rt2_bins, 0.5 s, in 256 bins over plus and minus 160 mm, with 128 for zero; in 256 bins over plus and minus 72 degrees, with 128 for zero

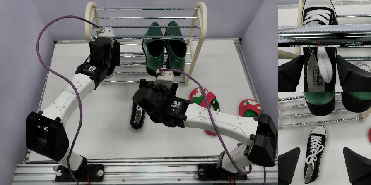R 282 -18 232, 92 -3 -39, -8 -99 -10, 87. L 451 184 250, 89 1 -45, -1 -100 -3, 61. Camera -144 44 952, 50 0 -87, -1 -100 -1

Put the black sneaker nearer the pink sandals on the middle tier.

0 93 181 74 126 132 132 0 128 128 128 128 128 128 197
